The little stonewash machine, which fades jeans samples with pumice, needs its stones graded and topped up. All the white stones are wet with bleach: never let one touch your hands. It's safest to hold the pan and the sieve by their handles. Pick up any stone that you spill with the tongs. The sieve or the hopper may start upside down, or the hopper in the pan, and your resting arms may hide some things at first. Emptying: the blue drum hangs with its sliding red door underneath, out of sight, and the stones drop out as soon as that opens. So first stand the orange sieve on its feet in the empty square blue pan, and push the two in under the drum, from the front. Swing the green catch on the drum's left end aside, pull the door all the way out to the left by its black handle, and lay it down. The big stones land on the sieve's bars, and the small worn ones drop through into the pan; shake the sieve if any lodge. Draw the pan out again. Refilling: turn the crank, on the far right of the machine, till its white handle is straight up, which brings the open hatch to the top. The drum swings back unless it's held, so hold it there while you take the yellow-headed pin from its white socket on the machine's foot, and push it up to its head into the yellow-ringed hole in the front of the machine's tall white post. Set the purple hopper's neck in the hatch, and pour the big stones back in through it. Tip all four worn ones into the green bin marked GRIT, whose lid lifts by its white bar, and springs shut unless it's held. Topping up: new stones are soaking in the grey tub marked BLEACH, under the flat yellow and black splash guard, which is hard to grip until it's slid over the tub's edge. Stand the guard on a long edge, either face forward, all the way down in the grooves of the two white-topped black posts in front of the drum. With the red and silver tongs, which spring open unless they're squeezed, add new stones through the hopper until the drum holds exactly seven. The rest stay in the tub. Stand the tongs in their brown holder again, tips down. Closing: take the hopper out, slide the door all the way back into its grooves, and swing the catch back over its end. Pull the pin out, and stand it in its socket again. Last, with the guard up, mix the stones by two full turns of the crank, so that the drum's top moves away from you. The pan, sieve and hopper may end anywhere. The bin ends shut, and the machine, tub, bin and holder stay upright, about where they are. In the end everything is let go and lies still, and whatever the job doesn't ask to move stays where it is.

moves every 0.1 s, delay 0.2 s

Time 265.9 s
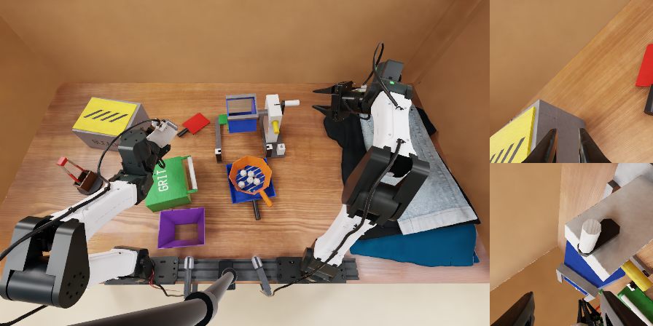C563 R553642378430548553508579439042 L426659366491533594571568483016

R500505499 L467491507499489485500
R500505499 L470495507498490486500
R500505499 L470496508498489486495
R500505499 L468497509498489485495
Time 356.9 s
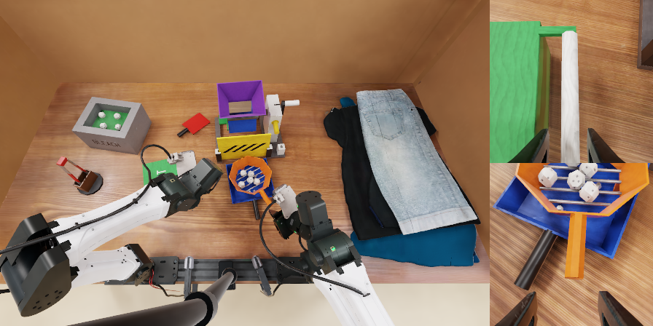C563 R522681305459571557582501558039 L458677328484577561597501524026

R503499503501503500500
R502496503502503500500
R502496503502503500500
R502495504502503500500
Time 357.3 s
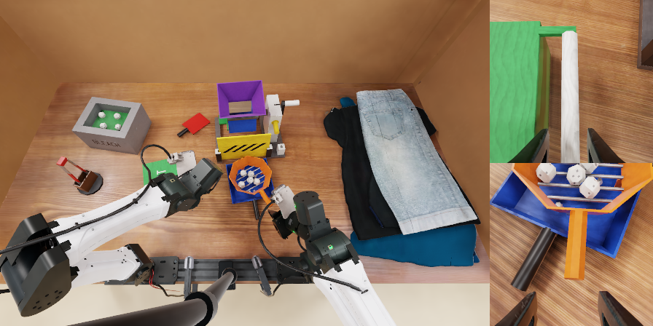C563 R522683305459572556582501558039 L458677328484577561597501524026

R503495504502503500500
R503495504502503500500
R502495504502503500500
R502495503502503500500
R503495503502503500500
R503495503502503500500
R503495503502503500500
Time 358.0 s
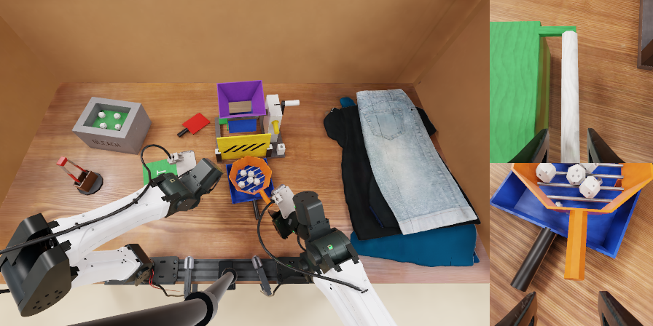C563 R522683305460572556582501558039 L458677328484577561597501524026

R502495503502503501500
R502495503502503500500
R502495503502503500500
R503495504502503500500
R503495504502503501500
R503495503502503501500
R502495503502503500500
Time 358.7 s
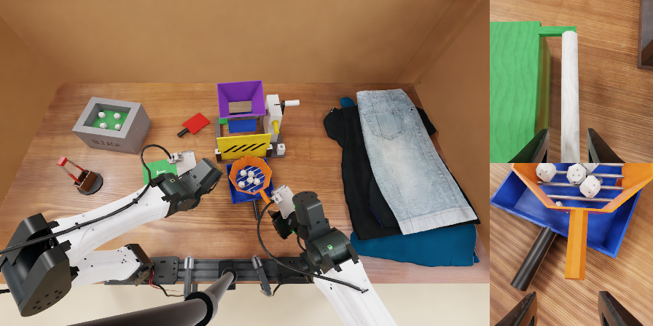C563 R522683305460572556582501557039 L458677328484577561597501524026

R502494503502503500500
R503494504502503500500
R503494504502503501500
R502494504502503501500
R502494503502502500500
R502494503502502500500
R501496505502503500500
R500497507502503500500
R500500508502504500500
R500502507502505500500
R500502507501505500500
R500501508501506500500
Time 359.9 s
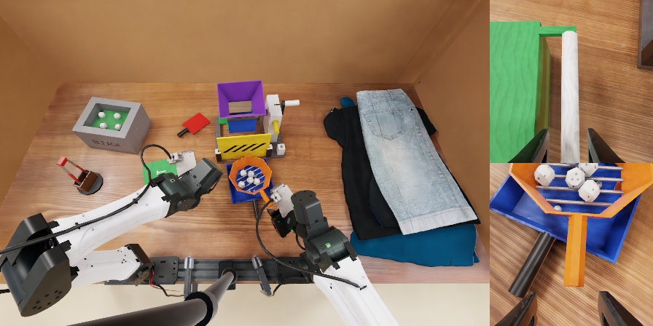C563 R521684306460572557582501557039 L458677328484577561597501524026

R500501509501506500500
R501501508501505500500
R501502509501506500500
R499502509502505500500
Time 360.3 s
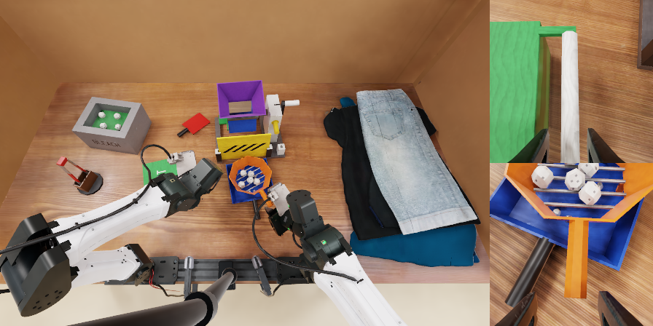C563 R520686308461572557583501556039 L458677328484577561597501524026

R498505511501506500500
R498506512501506500500
R500504509501506500500
R501503508501505500500
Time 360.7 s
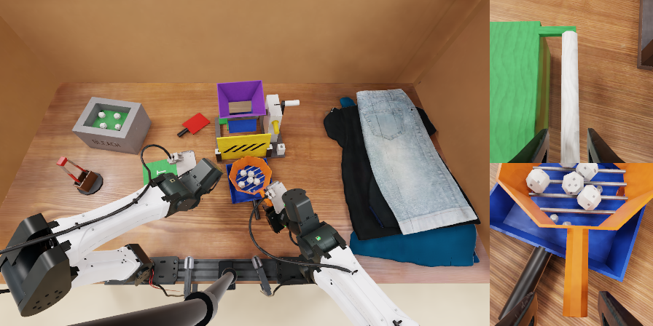C563 R518688311462571559584501554039 L458677328484577561597501524026

R500501509502504500500
R500502509501504500500
R500502508501504500500
R499501509501504500500
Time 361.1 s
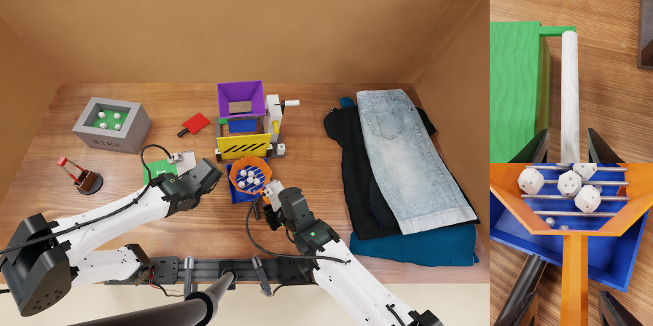C563 R517691313463572559585501553039 L458677328484577561597501524026

R499501509502503500500
R500500507502503500500
R501498505502503500500
R502496505502503500500
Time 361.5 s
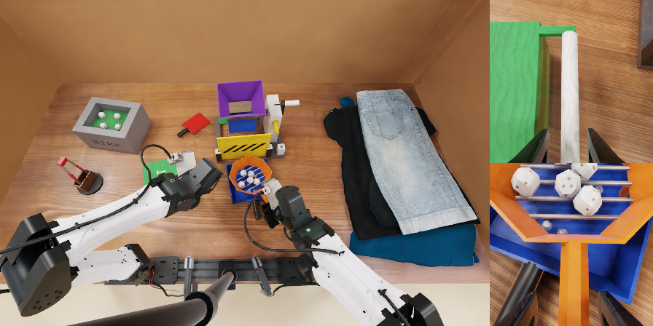C563 R516693314463572558585501553039 L458677328484577561597501524026

R501494505502503501500
R501493505502503501500
R501493505503503501500
R501493505503503501500
R501493505502503501500
R501493505502503501500
R501493505503503501500
R501493505503503501500
R501493505503503501500
R501492506503503501500
R501492506503503501500
R501493505502503501500
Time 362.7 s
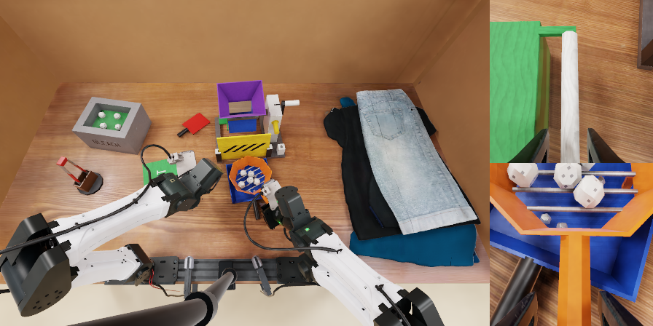C563 R516694314464573558585501552039 L458677328484577561597501524026

R500493505502503501500
R500493505502502501500
R500493505502502501500
R500493505503502501500
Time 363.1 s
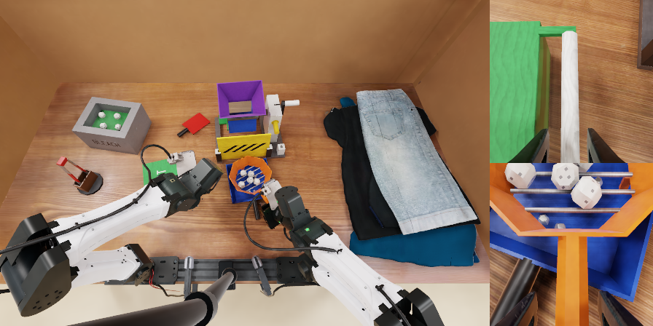C563 R517694314464573558586501552039 L458677328484577561597501524026

R500493505503502501500
R500493505502502501500
R501494504
R500494504
R500494504
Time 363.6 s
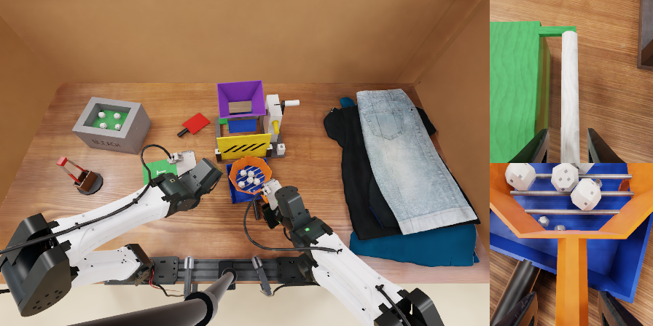C563 R517694314464573559586501551039 L458677328484577562597501524026

R500494504
R501494504
R501494504
R500494504
R500494504
R501494504
R500494504
R500494504
R500494504
R500494504
R500494504
R500494504
R500494504
R500494504
R500494503
R499495503
R499495503
